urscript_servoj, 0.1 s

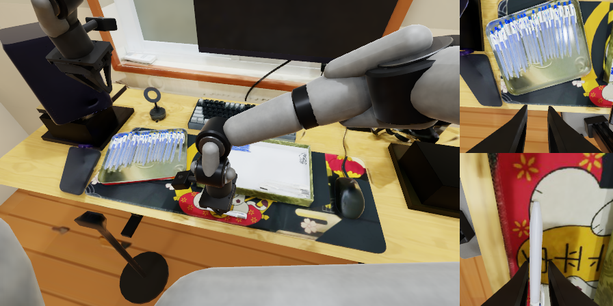R joints -75 -2 -96 -81 87 59 10, 366 83 16, 1 1 -100, 96 -27 0, 18. L joints -73 57 -45 -83 78 86 -5, 521 330 274, 21 -4 -98, -24 -97 -1, 18. Torso joints 538. Base. Camera 66 61 530, 69 -1 -72, -2 -100 -1
servoj([-1.3032, -0.0328, -1.6842, -1.4141, 1.5205, 1.0279, 0.1686]) # right
rq_move(205) # right
servoj([-1.2689, 0.9940, -0.7829, -1.4402, 1.3683, 1.5093, -0.0837]) # left
rq_move(203) # left
set_torso([0.538])
set_base([0.000, 0.000, 0.0000])

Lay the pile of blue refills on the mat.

servoj([-1.3644, -0.0075, -1.6472, -1.4661, 1.5438, 1.0568, 0.1418]) # right
rq_move(200) # right
rq_move(201) # left
set_base([0.000, 0.000, -0.0003])
